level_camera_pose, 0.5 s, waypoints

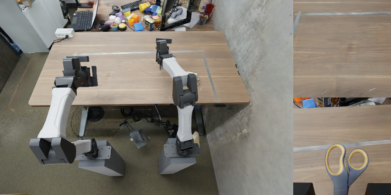R 102 775 750, 7 56 83, 100 0 -8, 18. L -306 681 487, -2 68 73, 100 0 2, 74. Camera 903, 0 87 50, 100 0 0
R526694437507556583600500492018 L423670372498568573600500502074

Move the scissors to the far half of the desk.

R515700451501555583600500499000
